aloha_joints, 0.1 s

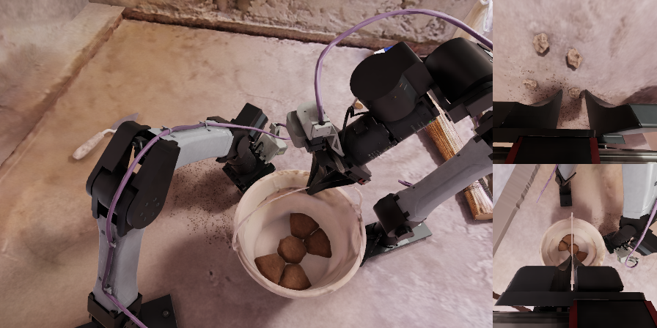R joints 85 60 86 -68 1 -1, 23 -72 321, 7 74 -67, 100 -8 2, 2. L joints -54 117 81 -34 7 19, 243 -37 20, 9 -34 -93, -96 -28 1, 48. Camera -210 120 771, 56 -20 -81, -34 -94 0
[-0.937, 2.048, 1.409, -0.595, 0.129, 0.329, 0.55, 1.486, 1.042, 1.493, -1.187, 0.011, -0.024, 0.03]

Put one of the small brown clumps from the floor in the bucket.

[-0.937, 2.048, 1.409, -0.595, 0.129, 0.329, 0.50, 1.486, 1.042, 1.493, -1.187, 0.011, -0.024, 0.00]
